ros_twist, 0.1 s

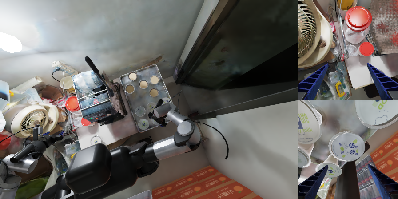R 147 -369 121, -13 19 -97, -83 -56 0, 103. L 337 320 308, 52 -14 -84, -28 -96 -1, 103. Camera 142 -306 1217, 19 -8 -98, -36 -93 0

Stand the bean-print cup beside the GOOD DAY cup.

right_twist: {linear: {x: -0.006, y: 0.005, z: -0.059}, angular: {x: -0.03, y: 0.01, z: 0.04}}
right_gripper: {position: 0.103}
left_twist: {linear: {x: 0.000, y: 0.000, z: 0.000}, angular: {x: 0.00, y: 0.00, z: 0.00}}
left_gripper: {position: 0.103}
